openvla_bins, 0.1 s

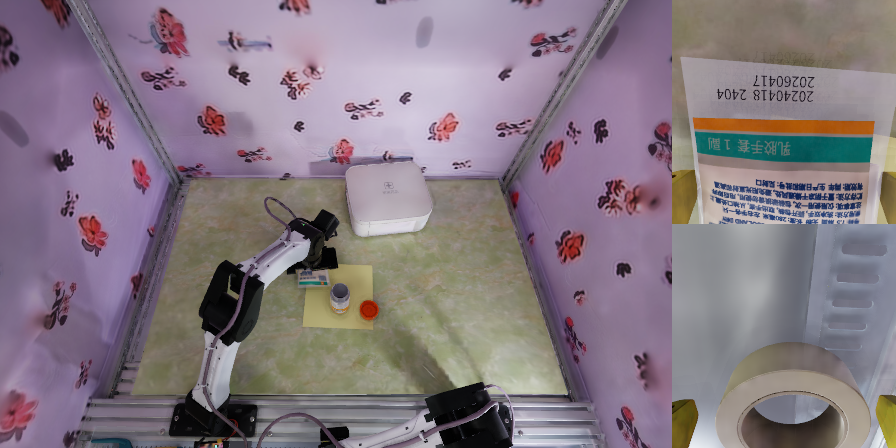R 0 544 801, 1 55 83, -7 -83 55, 92. L -70 125 1058, -3 37 93, 99 -12 8, 88. Camera 985, 0 -55 -83

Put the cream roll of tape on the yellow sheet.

128 128 128 128 128 128 255 128 128 128 128 128 128 226
